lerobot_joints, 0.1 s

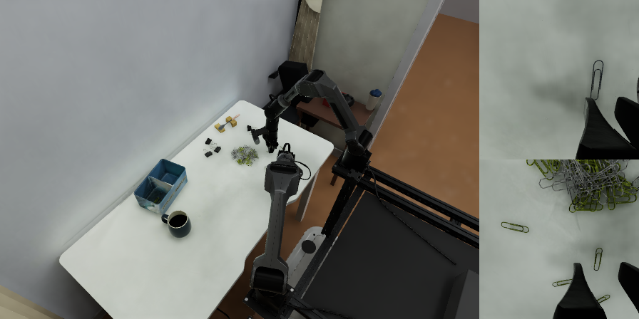R joints -2 137 -71 6 30 -55, 367 -295 35, -3 4 -100, 73 -68 -4, 42. L joints -63 147 -100 4 47 43, 195 -105 36, 0 1 -100, -94 34 1, 25. Camera -98 575 1120, 38 -51 -77, -80 -60 0
{"right_j1.pos": -1.5, "right_j2.pos": 136.9, "right_j3.pos": -70.8, "right_j4.pos": 6.4, "right_j5.pos": 30.4, "right_j6.pos": -54.6, "right_grip.pos": 42, "left_j1.pos": -63.0, "left_j2.pos": 147.2, "left_j3.pos": -99.9, "left_j4.pos": 3.7, "left_j5.pos": 47.2, "left_j6.pos": 42.8, "left_grip.pos": 25}

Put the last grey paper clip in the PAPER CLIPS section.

{"right_j1.pos": -1.5, "right_j2.pos": 136.9, "right_j3.pos": -70.8, "right_j4.pos": 6.4, "right_j5.pos": 30.4, "right_j6.pos": -54.6, "right_grip.pos": 42, "left_j1.pos": -63.0, "left_j2.pos": 148.5, "left_j3.pos": -101.7, "left_j4.pos": 3.2, "left_j5.pos": 47.9, "left_j6.pos": 43.0, "left_grip.pos": 26}
